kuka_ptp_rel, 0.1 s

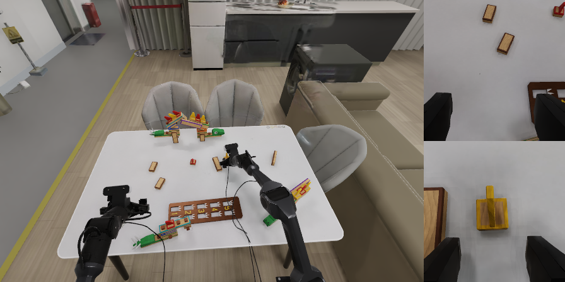R joints 17 143 -118 -1 32 5, 597 -112 31, 57 17 -80, 23 -97 -4, 53. L joints 3 55 -46 0 43 1, 269 301 233, 68 3 -74, 3 -100 -1, 69. Camera -68 23 907, 69 -3 -72, -5 -100 0

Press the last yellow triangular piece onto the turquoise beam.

R: PTP_REL {A1 -0.03, A2 0.25, A3 -0.15, A4 0.09, A5 0.34, A6 0.06}
R: GRIP(51.8)
L: GRIP(69.7)
